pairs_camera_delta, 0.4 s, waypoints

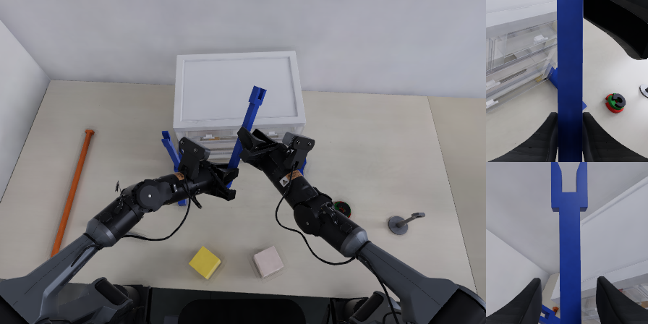R 16 -61 688, -54 -71 45, 63 2 78, 40. L -29 20 722, 71 -20 68, 69 41 -60, 16. Camera 937, 0 -41 -91

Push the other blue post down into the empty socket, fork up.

R: position x=+26 y=+33 z=-20 rotation rx=-5.5 ry=-1.8 rz=-0.2 grip=+5 | L: position x=-2 y=-1 z=+4 rotation rx=+1.5 ry=-1.1 rz=+0.5 grip=-16
